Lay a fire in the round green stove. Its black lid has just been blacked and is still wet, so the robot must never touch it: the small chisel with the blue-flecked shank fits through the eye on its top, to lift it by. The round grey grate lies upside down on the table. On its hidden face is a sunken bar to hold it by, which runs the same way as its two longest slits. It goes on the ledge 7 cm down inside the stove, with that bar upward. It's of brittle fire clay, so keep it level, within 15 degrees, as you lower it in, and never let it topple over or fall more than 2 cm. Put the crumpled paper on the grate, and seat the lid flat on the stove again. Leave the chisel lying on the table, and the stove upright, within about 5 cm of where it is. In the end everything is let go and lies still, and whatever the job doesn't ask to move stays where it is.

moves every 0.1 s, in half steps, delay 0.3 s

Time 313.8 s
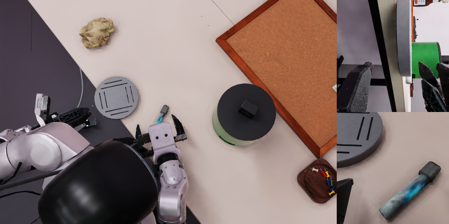C578 R494725292475546585596501528082e504712211 L453731299588512546514401499052e410683261

R496498502
R496498502
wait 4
R498514499500498500500
R497526498
R496528499
R496518499
R498516499
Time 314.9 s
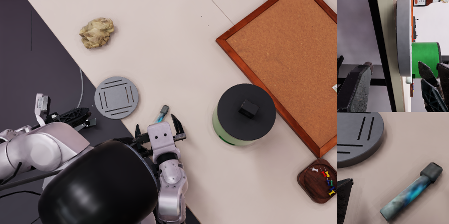C578 R494727292474546585596500529082e504712211 L453731299588512546514401499052e410683261

R500518497
R500518497
R498516499
R497518498
R498516496
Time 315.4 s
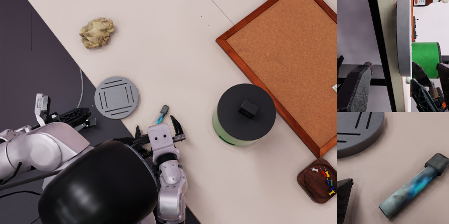C578 R493730293474546585596500529082e503712210 L453731299588512546514401499052e410683261

R498508496
R500502497
R498502496499500502460
R498502496499500502460
R498502496499500502460
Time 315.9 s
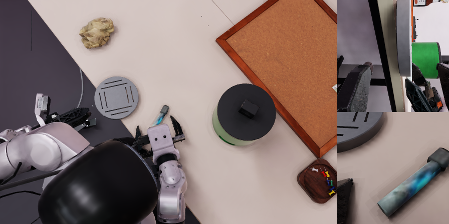C578 R493732293474546585596500530082e503712209 L453731299588512546514401499052e410683261

R498502496499500502460
R498502496499500502463
R498502496499500502479
R500502497499500502487
R501502498500500500487
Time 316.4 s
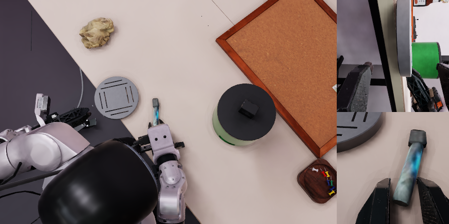C578 R493732293474546585596500530013e503712209 L453731299588512546514401499052e410683261

R501502498500500500487
hold
hold
hold
hold
